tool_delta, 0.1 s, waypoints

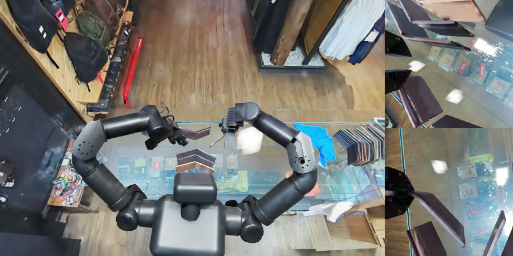R 199 1024 564, 3 95 30, -99 -1 12, 5. L -24 1038 506, 38 90 19, -44 0 90, 21. Camera 1174, 1 87 49, 100 -2 0

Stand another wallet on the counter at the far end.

R499490509505506515495 L493488508507505513499
